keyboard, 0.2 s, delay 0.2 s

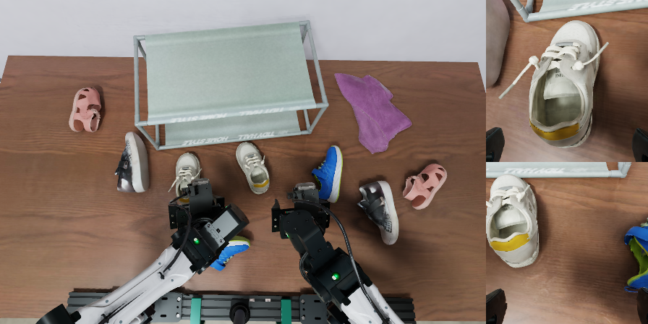R 136 720 109, -8 69 72, 99 0 11, 88. L -120 753 119, -30 69 66, 95 23 18, 87. Camera 848, 1 96 28, 100 -1 0

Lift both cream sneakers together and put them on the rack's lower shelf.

R> a22 f5 w7 i2 q2 j2 L> r3 i2 l2
